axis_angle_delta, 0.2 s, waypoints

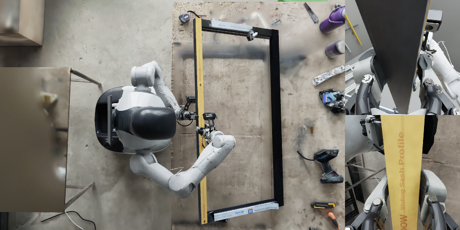R 331 -49 308, -44 29 -85, 89 2 -46, 42. L 331 16 308, 68 -10 72, -73 -2 68, 46. Camera 202 8 1964, -2 1 -100, 100 0 -2

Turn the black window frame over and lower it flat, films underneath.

right position: 0.0 0.0 0.1; rotation: 0.94 0.12 -0.31 0.1; gripper: 8.1
left position: 0.0 0.0 -0.1; rotation: -0.07 0.55 -0.83 0.1; gripper: 0.0
